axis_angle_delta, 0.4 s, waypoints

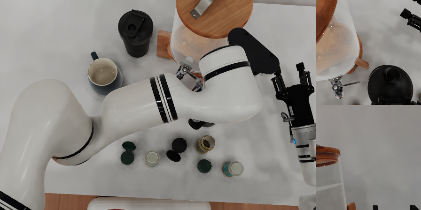R 411 -336 157, 97 19 11, 21 -96 -17, 59. L 316 -138 187, 13 -14 -98, -73 -69 0, 38. Camera 154 3 865, 24 -3 -97, -1 -100 3

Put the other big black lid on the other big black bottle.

left position: 0.2 -0.3 -1.3; rotation: -0.88 0.47 0.05 0.2; gripper: 0.0
